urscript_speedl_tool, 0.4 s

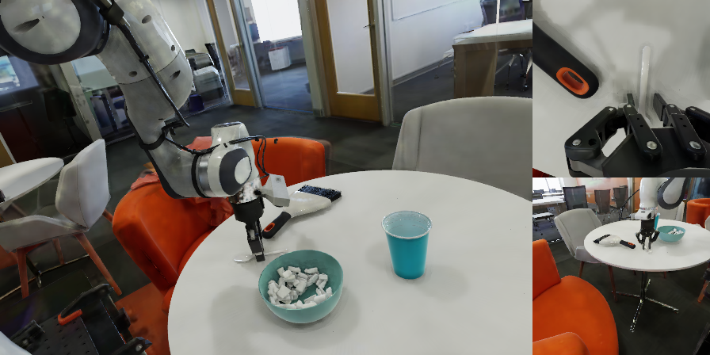R -132 523 720, 0 100 0, 7 0 -100, 33. Camera 535, -9 40 91, 98 22 0

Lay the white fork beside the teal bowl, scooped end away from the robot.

speedl(in_tool([-0.002, 0.003, -0.006, 0.00, 0.00, -0.01]), a=5)
rq_move(255)
